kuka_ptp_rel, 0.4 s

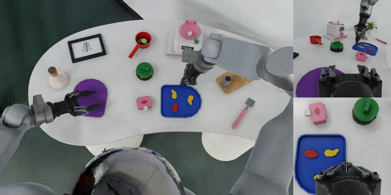R joints 29 68 -113 68 62 -8 -41, 540 -144 14, -1 29 -96, 100 1 0, 4. L joints 74 -34 -11 -86 -44 -5 47, 445 194 64, 45 -83 -33, -85 -51 13, 63. Camera 2 -20 1143, 39 2 -92, 4 -100 0

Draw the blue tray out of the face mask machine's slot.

R: GRIP(0.0)
L: PTP_REL {A1 -4.29, A2 -4.56, A3 4.23, A4 1.98, A5 4.95, A6 -1.98, A7 1.91}
L: GRIP(64.1)
